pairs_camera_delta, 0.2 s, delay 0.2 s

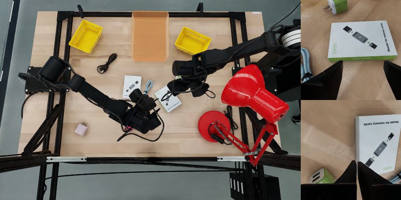R 137 -54 921, -29 38 88, -80 42 -44, 0. L 20 23 919, 65 -26 72, 53 83 -18, 49. Camera 953, 1 -22 -97

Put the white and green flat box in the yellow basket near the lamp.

R: position x=-9 y=+9 z=+29 rotation rx=+0.0 ry=-0.4 rz=-2.0 grip=+1 | L: position x=+11 y=+4 z=+26 rotation rx=-0.2 ry=-0.7 rz=-2.4 grip=+1
